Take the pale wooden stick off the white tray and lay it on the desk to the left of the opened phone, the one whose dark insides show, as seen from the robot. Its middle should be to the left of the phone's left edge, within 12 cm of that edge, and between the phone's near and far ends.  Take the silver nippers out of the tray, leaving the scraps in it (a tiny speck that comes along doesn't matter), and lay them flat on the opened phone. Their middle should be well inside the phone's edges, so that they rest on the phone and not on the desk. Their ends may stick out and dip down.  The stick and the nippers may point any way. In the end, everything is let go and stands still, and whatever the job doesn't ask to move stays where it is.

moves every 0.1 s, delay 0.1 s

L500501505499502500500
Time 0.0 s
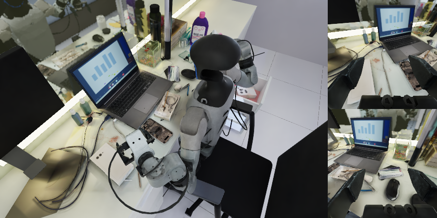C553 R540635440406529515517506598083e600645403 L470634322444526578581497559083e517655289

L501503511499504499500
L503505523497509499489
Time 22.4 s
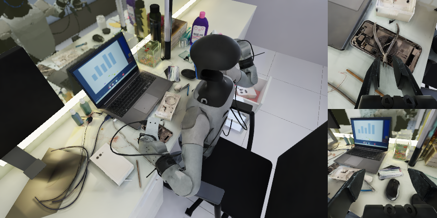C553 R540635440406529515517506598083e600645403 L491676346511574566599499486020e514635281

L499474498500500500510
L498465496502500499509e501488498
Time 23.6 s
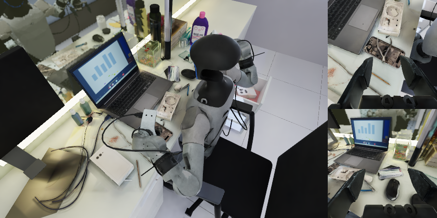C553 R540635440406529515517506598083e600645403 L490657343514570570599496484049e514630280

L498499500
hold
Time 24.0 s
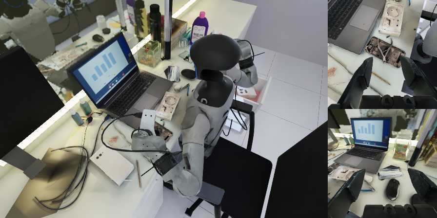C553 R540635440406529515517506598083e600645403 L489657343514569571599497484049e514631280

hold
hold
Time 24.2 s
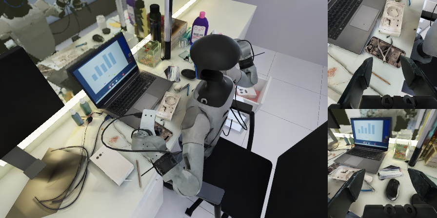C553 R540635440406529515517506598083e600645403 L489657343514569571599497484049e514631280

hold
hold
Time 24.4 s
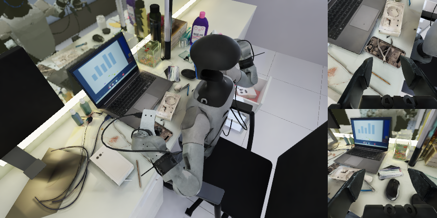C553 R540635440406529515517506598083e600645403 L489657343514569571599497484049e514631280

hold
hold
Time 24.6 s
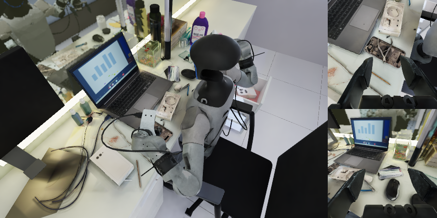C553 R540635440406529515517506598083e600645403 L489657343514569571599496484049e514631280

hold
hold
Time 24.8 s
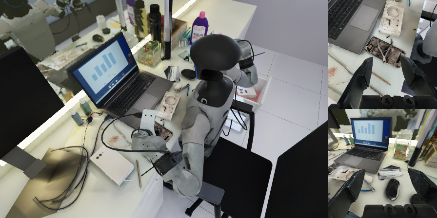C553 R540635440406529515517506598083e600645403 L489657343514569571599496484049e514631280

hold
hold
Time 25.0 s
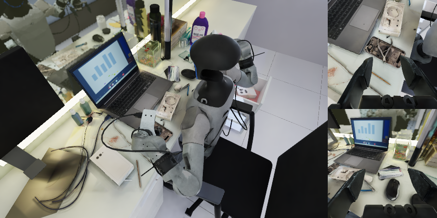C553 R540635440406529515517506598083e600645403 L489657343514569571599496484049e514631280

done
